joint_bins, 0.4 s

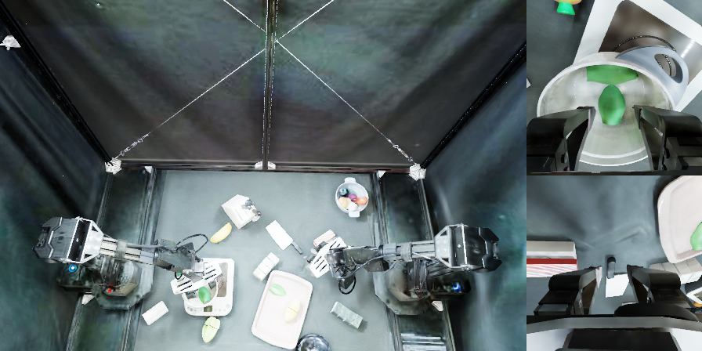R joints -8 -8 54 -26 20 -117, 79 -156 56, 21 39 -89, -69 71 15, 30. L joints -1 -4 44 -11 47 -111, -46 191 60, -15 -6 -99, 45 -89 -1, 43. Camera -228 13 1254, 45 -1 -89, 2 -100 1

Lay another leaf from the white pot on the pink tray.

128 128 128 128 128 128 116 128 130 132 126 121 129 152
